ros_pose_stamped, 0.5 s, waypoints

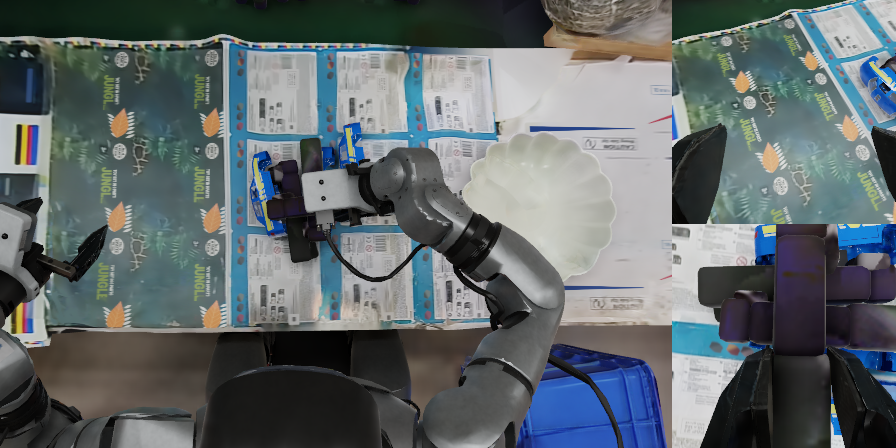R 267 -32 85, -5 48 -88, 99 14 2, 29. L 228 279 198, 73 -33 -60, -37 -93 6, 80. Camera 143 3 872, 12 -5 -99, 0 -100 5
right_pose: {position: {x: 0.2675, y: -0.0316, z: 0.0852}, orientation: {x: -0.634, y: -0.733, z: -0.168, w: 0.181}}
right_gripper: {position: 0.0294}
left_pose: {position: {x: 0.2276, y: 0.2786, z: 0.1978}, orientation: {x: 0.882, y: -0.155, z: 0.431, w: 0.111}}
left_gripper: {position: 0.0798}

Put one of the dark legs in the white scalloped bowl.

right_pose: {position: {x: 0.2675, y: -0.0366, z: 0.1202}, orientation: {x: -0.637, y: -0.731, z: -0.158, w: 0.187}}
right_gripper: {position: 0.0000}
left_pose: {position: {x: 0.2276, y: 0.2786, z: 0.1979}, orientation: {x: 0.882, y: -0.155, z: 0.431, w: 0.110}}
